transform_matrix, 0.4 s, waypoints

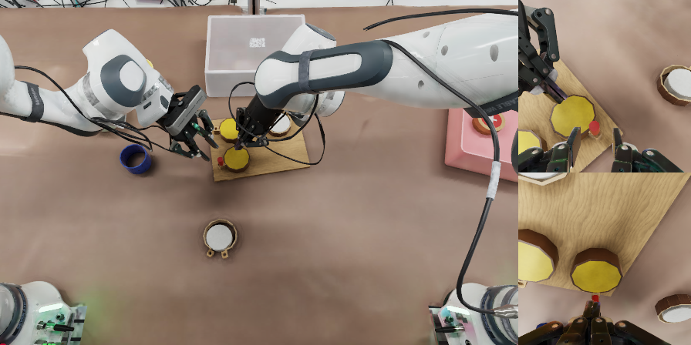R 406 42 97, -30 50 -82, -86 -51 0, 0. L 387 121 99, -32 -56 -77, -87 49 0, 34. Camera 19 -15 867, 37 1 -93, 0 -100 0
right matrix: 0.414 -0.861 -0.297 0.406 -0.703 -0.509 0.496 0.042 -0.578 0.003 -0.816 0.097; gripper: 0.000
left matrix: -0.376 -0.870 -0.319 0.387 -0.668 0.493 -0.557 0.121 0.642 0.004 -0.767 0.099; gripper: 0.034

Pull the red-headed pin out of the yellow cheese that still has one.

right matrix: 0.413 -0.861 -0.297 0.397 -0.703 -0.509 0.497 0.057 -0.579 0.003 -0.815 0.063
left matrix: -0.376 -0.870 -0.319 0.381 -0.667 0.493 -0.559 0.096 0.643 0.003 -0.766 0.072
